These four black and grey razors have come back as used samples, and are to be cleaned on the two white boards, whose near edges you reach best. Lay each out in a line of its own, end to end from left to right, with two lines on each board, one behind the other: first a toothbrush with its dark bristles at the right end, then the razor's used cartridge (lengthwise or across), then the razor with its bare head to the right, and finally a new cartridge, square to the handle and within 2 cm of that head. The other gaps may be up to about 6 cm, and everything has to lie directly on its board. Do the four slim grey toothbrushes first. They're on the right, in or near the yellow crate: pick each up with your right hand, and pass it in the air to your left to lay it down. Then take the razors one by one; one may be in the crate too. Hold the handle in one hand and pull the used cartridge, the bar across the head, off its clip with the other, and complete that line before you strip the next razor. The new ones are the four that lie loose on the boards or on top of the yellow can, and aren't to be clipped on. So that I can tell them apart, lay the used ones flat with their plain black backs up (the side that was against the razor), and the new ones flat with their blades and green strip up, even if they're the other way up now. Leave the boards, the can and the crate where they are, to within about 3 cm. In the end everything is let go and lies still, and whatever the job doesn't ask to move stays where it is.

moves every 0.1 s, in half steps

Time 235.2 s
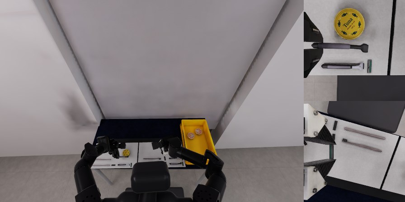C547 R516807388484597518474478594038e588717318 L413834382518598493503492400012e400709327

L509554489e534548496
L502526494e514524497
L498506500
hold
hold
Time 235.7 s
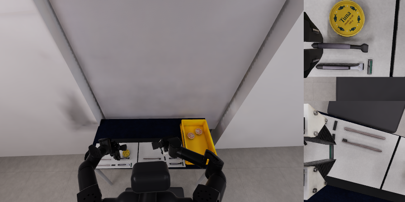C547 R516807388484597518474478594038e588717318 L414839381518598493503492400012e404714326

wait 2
L498510500504498500490
L500520500506498500490
L500526496506500502490
L500526498508500503490
L500514498504500500514
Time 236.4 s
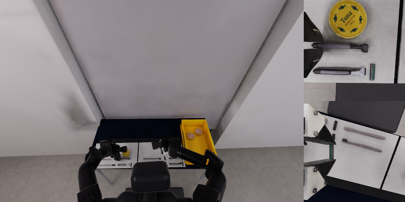C547 R516807388484597518474478594038e588717318 L414843382517599499504498400012e404716325

L500506496500500500511
L500500500500500500509
hold
hold
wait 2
L494460500
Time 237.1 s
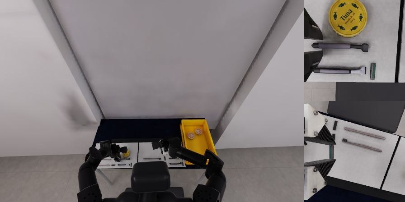C547 R516807388484597518474478594038e588717318 L414844381517599499504498400022e404717325

L486422501
L492440507
L506480502
L506502494
hold
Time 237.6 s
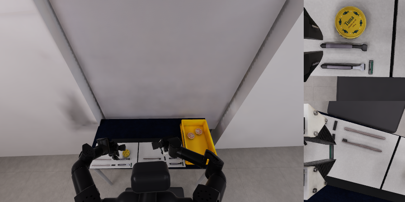C547 R516807388484597518474478594038e588717318 L413834382517599499504498400022e396707325

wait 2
R500502500498502502490e498502500
R500504496490512507490e494504500
R501508492479524513490e490510499
R493510486471534520490e484516497
R481508477462542530490e482522495
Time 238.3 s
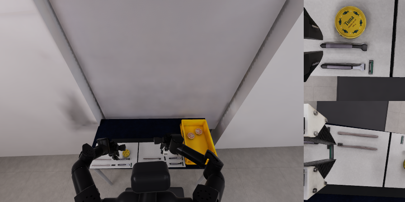C547 R516807386474596506494493600038e586718317 L413834382517599499504498400022e396707325

R470504466453548539490e481526491
R458496461445552547490e479530489
R445480458440556554490e475532486
R432460462438558562490e477534483
R430440470436556568490e477534481
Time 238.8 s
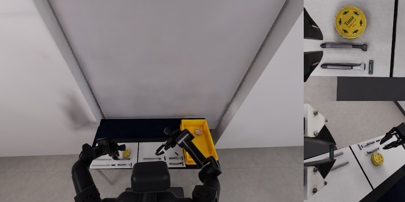C547 R504800379434574486529542586038e582724315 L413834382517599499504498400022e396707325

R439422484435552572490e475534480
R452406503439550576490e475532478
R471402520445548577490e479532477
R494408530451544571490e482530475
R514418535460538564490e485526477
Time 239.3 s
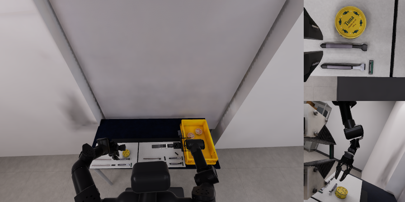C547 R496771383400504504505593537038e577731310 L413834382517599499504498400022e396707325

R524434534469532554490e487522479
R526456526475524541490e491518483
R517478513484514525490e493512488
R506494504493506510490e496506494
hold
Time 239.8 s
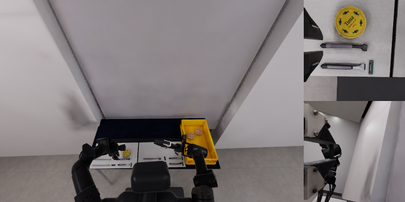C547 R500763388404481520486596524038e575734307 L413834382517599499504498400022e396707325

hold
hold
hold
L546482509501502488500e502496502
L662426530501510458500e505484510
L793334553505522422500e511468519
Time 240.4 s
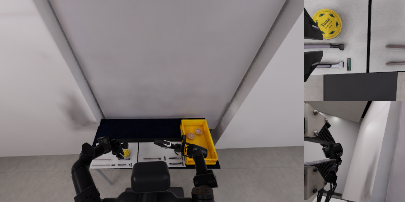C547 R500763388404481520486596524038e575734307 L425829383529596497502496400022e397706326

L706368545507516446500e507474514
L710318533512524441500e507470514
L754234508513538421500e507464516
L684292514514528443500e509470515
L621324496513522457500e505476510
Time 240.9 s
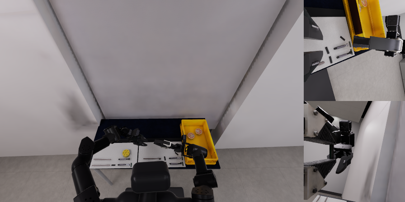C547 R500763388404481520486596524038e575734307 L487776390579561490478512403022e400698330

L587356481508520464500e502482504
L559402494509514479500e504486506
L510478499502504496500
hold
hold
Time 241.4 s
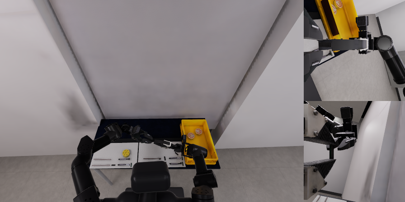C547 R500763388404481520486596524038e575734307 L496761388584552486473519406022e400696331

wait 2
L510504499500500500510
L518508497500500500510
L520512497500502500508
L516512499
L512508499
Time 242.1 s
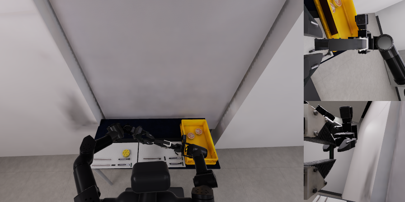C547 R500763388404481520486596524038e575734307 L500762387584551485472519406032e402697332

L510504499
L510506499
L512508499
L510508499
L504506500500498500468
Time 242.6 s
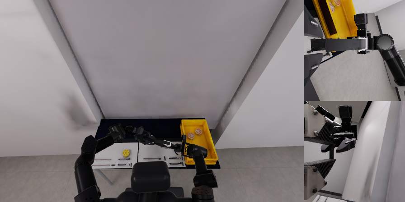C547 R500763388404481520486596524038e575734307 L503764387585551485472519406028e404698333

L500502500500500500468
L500502500500500500477
L500502500500500500490
L500502500500500500490
L500500500500500500490
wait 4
R500500500500500500517
R500500500500500500517
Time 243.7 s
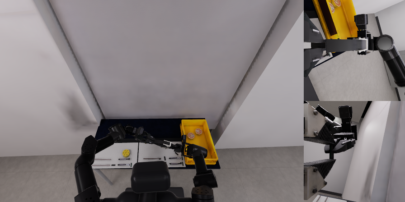C547 R500763388404481520486596524042e575734307 L503764387585551486472519406011e404698333

R500500500500500500515
R500500500500500500508
hold
hold
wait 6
L494502500500498506490e496492500
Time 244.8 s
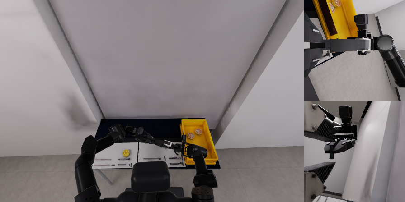C547 R500763388404481520486596524053e575734307 L502764387584552486473519406011e403697332

L476502502495496516490e486474497
L456498503494492526490e474456494
L442496502494490532490e469446490
L442494496494490530490e471450490
L460494495497494520490e481466491
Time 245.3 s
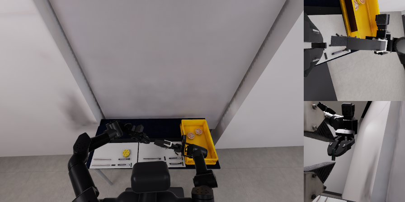C547 R500763388404481520486596524053e575734307 L490765388571569489478507403011e398688331

L484496497499498508490e492486496
hold
hold
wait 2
L480534503497496508490e502508500
L431618510494488530490e510526505
